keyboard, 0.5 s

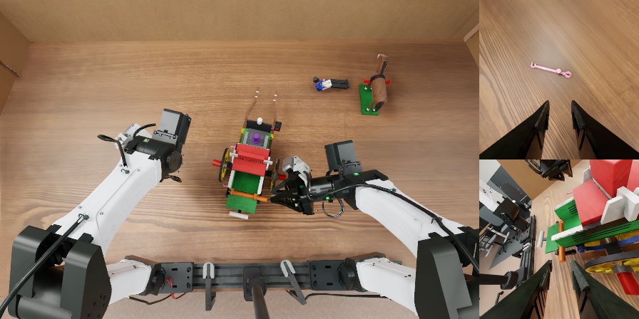R 89 683 137, -90 44 -5, 20 51 84, 30. L -234 685 240, -46 83 32, 58 1 82, 33. Camera 791, 0 95 32, 100 0 0

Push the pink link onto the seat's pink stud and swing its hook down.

L> a27 f24 w18 k1 q5 x1
